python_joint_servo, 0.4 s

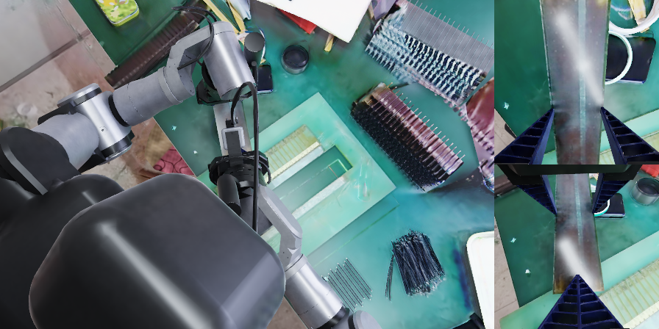R joints -38 -18 68 -104 -8 59 -56, 305 138 63, 43 56 -71, 80 -60 1, 0. L joints -30 24 -15 -97 22 108 11, 376 232 65, 10 14 -99, 80 -59 0, 65. Camera 124 -61 1057, 17 15 -97, 67 -74 0
right.servo_j([-0.656, -0.314, 1.190, -1.816, -0.146, 1.023, -0.981])
right.gripper.move(0.000)
left.servo_j([-0.526, 0.424, -0.255, -1.697, 0.382, 1.881, 0.190])
left.gripper.move(0.065)

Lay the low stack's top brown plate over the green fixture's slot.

right.servo_j([-0.556, -0.506, 1.188, -1.979, -0.112, 0.975, -0.963])
left.servo_j([-0.575, 0.337, -0.385, -1.691, 0.332, 1.892, 0.076])
left.gripper.move(0.024)
